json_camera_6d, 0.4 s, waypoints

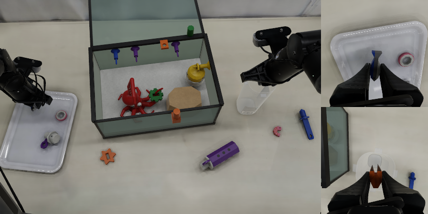R 269 -73 751, -2 18 98, 98 -18 5, 20. L -379 -12 882, 3 42 91, 95 27 -15, 17. Camera 852, -1 -40 -92
{"right": {"position": [0.269, -0.073, 0.751], "rotation": [-0.182, -0.969, 0.169, 0.983, -0.176, 0.050], "gripper": 0.020}, "left": {"position": [-0.379, -0.012, 0.882], "rotation": [0.304, -0.869, 0.391, 0.952, 0.266, -0.151], "gripper": 0.017}}

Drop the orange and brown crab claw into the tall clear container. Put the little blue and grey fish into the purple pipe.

{"right": {"position": [0.269, -0.072, 0.755], "rotation": [-0.170, -0.971, 0.169, 0.985, -0.163, 0.054], "gripper": 0.000}, "left": {"position": [-0.379, -0.012, 0.882], "rotation": [0.305, -0.868, 0.391, 0.952, 0.266, -0.151], "gripper": 0.000}}
